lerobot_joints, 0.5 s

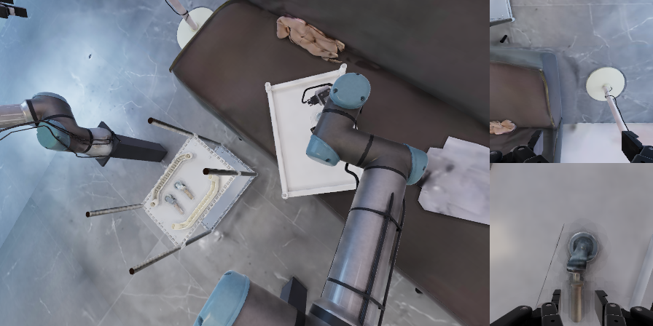R joints 107 -40 67 -113 -87 -230, 676 -210 85, -9 3 -100, 92 -39 -9, 41. L joints 73 -126 111 -102 -82 -16, 372 637 522, 47 0 -88, -2 100 -1, 87. Camera 515 -282 875, -15 28 -95, 62 -72 -31
{"right_j1.pos": 106.9, "right_j2.pos": -39.7, "right_j3.pos": 67.5, "right_j4.pos": -113.2, "right_j5.pos": -86.8, "right_j6.pos": -229.9, "right_grip.pos": 47, "left_j1.pos": 72.9, "left_j2.pos": -126.3, "left_j3.pos": 111.1, "left_j4.pos": -102.1, "left_j5.pos": -82.2, "left_j6.pos": -16.4, "left_grip.pos": 100}

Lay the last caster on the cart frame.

{"right_j1.pos": 107.0, "right_j2.pos": -38.8, "right_j3.pos": 68.3, "right_j4.pos": -114.8, "right_j5.pos": -86.7, "right_j6.pos": -229.7, "right_grip.pos": 46, "left_j1.pos": 72.9, "left_j2.pos": -126.3, "left_j3.pos": 111.1, "left_j4.pos": -102.1, "left_j5.pos": -82.2, "left_j6.pos": -16.4, "left_grip.pos": 100}
